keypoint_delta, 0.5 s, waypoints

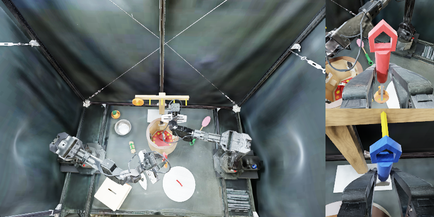R 80 1028 489, 1 56 83, 100 1 -2, 17. L 19 863 158, 82 37 44, 47 1 -88, 16. Camera 1252, 1 90 44, 100 -1 0

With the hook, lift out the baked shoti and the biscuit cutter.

R500501511520500499485499499 L500500500492500514508500486
